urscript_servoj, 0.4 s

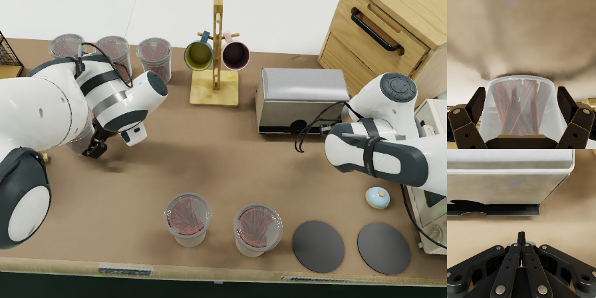R joints 24 -1 -18 -141 -4 156 8, 547 -320 70, 30 1 -95, 4 -100 0, 0. L joints -30 19 11 -119 41 113 43, 527 398 15, -6 70 -72, -99 -10 -1, 86. Camera 2 6 857, 53 -1 -85, 3 -100 4
servoj([0.4193, -0.0258, -0.3201, -2.4541, -0.0618, 2.7204, 0.1369]) # right
rq_move(254) # right
servoj([-0.5286, 0.3367, 0.2002, -2.0810, 0.7134, 1.9687, 0.7547]) # left
rq_move(6) # left

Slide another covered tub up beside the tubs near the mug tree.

rq_move(255) # right
servoj([-0.4743, 0.3331, 0.2416, -2.1198, 0.9309, 2.1917, 0.9289]) # left
rq_move(121) # left
